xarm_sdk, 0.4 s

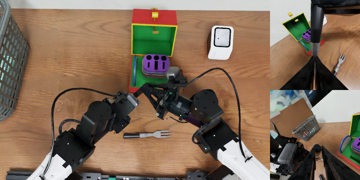R 264 -2 268, 52 84 -13, 70 -51 -49, 17. L 244 54 193, 66 -54 -53, -71 -67 -19, 6. Camera 27 26 893, 35 1 -94, 0 -100 -1
right.set_servo_cartesian([264.1, -1.9, 268.4, -105.0, -59.5, -18.9])
right.set_gripper_position(155)
left.set_servo_cartesian([243.6, 54.3, 193.5, -160.0, -56.0, -63.4])
left.set_gripper_position(52)

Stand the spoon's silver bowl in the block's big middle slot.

right.set_servo_cartesian([261.9, -2.5, 261.3, -101.1, -61.1, -15.5])
right.set_gripper_position(0)
left.set_servo_cartesian([240.8, 53.1, 188.2, -172.2, -55.1, -65.7])
left.set_gripper_position(1)
